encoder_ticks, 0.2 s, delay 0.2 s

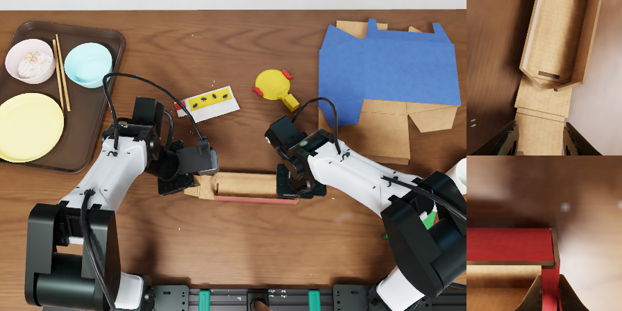R joints 36 103 59 -47 1 38, 241 -87 32, -2 -2 -100, -5 -100 2, 9. L joints -7 92 52 -47 29 75, 259 142 75, -1 -48 -88, -99 -13 8, 29. Camera 18 52 908, 33 1 -94, 0 -100 -1
2461,3216,2716,1510,2057,2480,9,1971,3099,2644,1511,2380,2899,29

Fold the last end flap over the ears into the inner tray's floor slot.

2460,3215,2716,1517,2051,2481,0,2008,3074,2645,1491,2327,2518,29
